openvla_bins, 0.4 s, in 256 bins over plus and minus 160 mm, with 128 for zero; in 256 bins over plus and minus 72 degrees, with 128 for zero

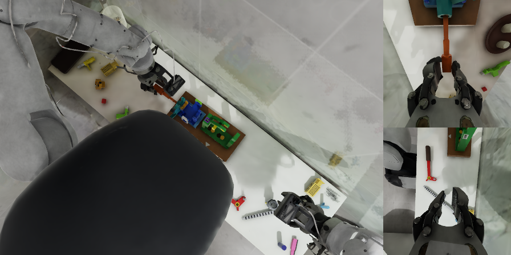R 263 209 794, -47 -29 83, 59 -81 5, 17. L -124 -143 993, 18 36 91, -61 77 -18, 22. Camera 994, 0 -18 -98

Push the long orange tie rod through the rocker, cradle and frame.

141 139 126 125 121 135 36 128 128 128 128 128 128 0
